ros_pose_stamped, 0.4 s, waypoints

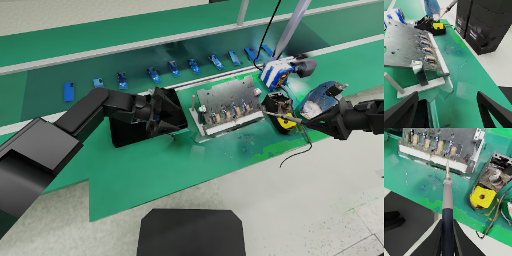R 493 -344 191, 35 44 -83, 69 -72 -9, 14. L 525 74 148, 3 -91 -41, -100 -5 3, 79. Base. Camera 218 29 630, 49 -2 -87, 1 -100 3
right_pose: {position: {x: 0.4926, y: -0.3437, z: 0.1909}, orientation: {x: -0.891, y: -0.345, z: -0.254, w: 0.148}}
right_gripper: {position: 0.0137}
left_pose: {position: {x: 0.5249, y: 0.0736, z: 0.1484}, orientation: {x: 0.613, y: -0.573, z: 0.385, w: 0.384}}
left_gripper: {position: 0.0789}
base: {forward: 0.0000, left: 0.0000, turn_left: 0.000}

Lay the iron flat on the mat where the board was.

right_pose: {position: {x: 0.4820, y: -0.3093, z: 0.1345}, orientation: {x: -0.783, y: -0.493, z: -0.299, w: 0.232}}
right_gripper: {position: 0.0000}
left_pose: {position: {x: 0.4962, y: 0.0277, z: 0.1718}, orientation: {x: 0.512, y: -0.508, z: 0.491, w: 0.489}}
left_gripper: {position: 0.0802}
